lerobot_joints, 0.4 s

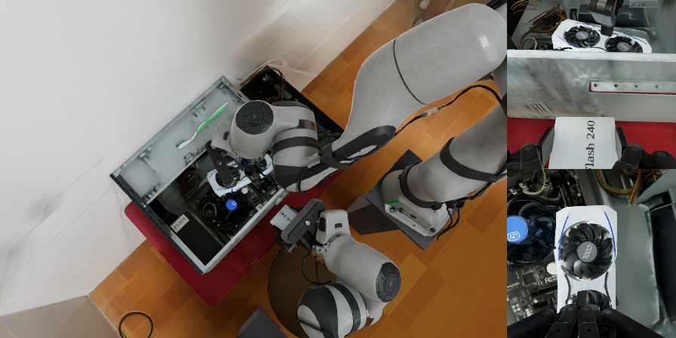R joints -22 11 59 -139 -15 148 -23, 399 -29 106, 6 7 -100, 95 -32 3, 0. L joints -1 -73 -98 -158 -64 140 -42, 214 -1 113, 63 3 -78, 3 -100 -1, 69. Camera 211 123 997, 18 -18 -97, -71 -70 0
{"right_j1.pos": -21.8, "right_j2.pos": 10.7, "right_j3.pos": 59.2, "right_j4.pos": -139.0, "right_j5.pos": -15.0, "right_j6.pos": 147.8, "right_j7.pos": -22.8, "right_grip.pos": 0, "left_j1.pos": -1.1, "left_j2.pos": -73.4, "left_j3.pos": -98.3, "left_j4.pos": -157.6, "left_j5.pos": -64.3, "left_j6.pos": 140.4, "left_j7.pos": -42.4, "left_grip.pos": 77}

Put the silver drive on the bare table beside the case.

{"right_j1.pos": -21.8, "right_j2.pos": 10.7, "right_j3.pos": 59.2, "right_j4.pos": -139.0, "right_j5.pos": -15.0, "right_j6.pos": 147.8, "right_j7.pos": -22.8, "right_grip.pos": 0, "left_j1.pos": 11.0, "left_j2.pos": -74.1, "left_j3.pos": -109.3, "left_j4.pos": -147.0, "left_j5.pos": -69.2, "left_j6.pos": 147.7, "left_j7.pos": -42.5, "left_grip.pos": 31}
